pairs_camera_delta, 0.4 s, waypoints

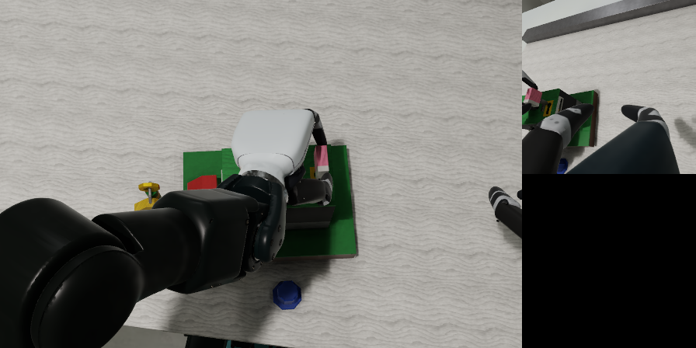R 282 22 789, -32 -48 81, 91 7 40, 28, tips -7 68 200, 0 113 197, -12 80 139, -35 88 135, -57 99 133. L 77 -17 856, 56 30 77, -5 -92 39, 33, tips -16 80 183, -7 166 173, 5 111 123, 28 117 119, 51 127 115. Camera 1006, 0 -33 -94

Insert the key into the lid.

R: position x=+1 y=+0 z=+0 rotation rx=+0.1 ry=-0.4 rz=-0.2 grip=+6 thumb thumb_x=+0 thumb_y=+2 thumb_z=+0 index index_x=+0 index_y=-1 index_z=+0 | L: position x=+1 y=+4 z=+8 rotation rx=-0.5 ry=+0.4 rz=+0.1 grip=-33 thumb thumb_x=+0 thumb_y=+0 thumb_z=+0
